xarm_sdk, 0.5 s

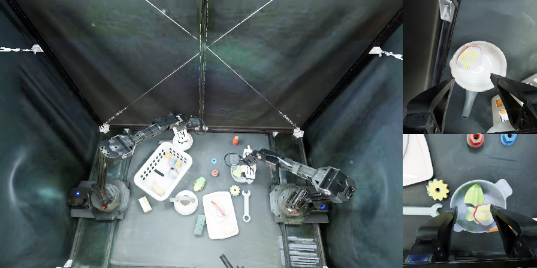R 151 -216 93, -2 28 -96, 100 0 -2, 55. L 353 111 76, 12 -12 -99, -93 -36 -7, 60. Camera -228 1 1248, 45 0 -89, 2 -100 1
right.set_servo_cartesian([151.5, -216.0, 93.2, -178.6, -16.0, 89.5])
right.set_gripper_position(767)
left.set_servo_cartesian([352.6, 110.7, 75.7, -176.0, -9.1, -69.5])
left.set_gripper_position(837)

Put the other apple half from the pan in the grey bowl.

right.set_servo_cartesian([151.6, -215.8, 93.1, -178.5, -16.0, 89.5])
right.set_gripper_position(775)
left.set_servo_cartesian([352.8, 111.2, 31.0, -178.6, -4.9, -62.0])
left.set_gripper_position(847)
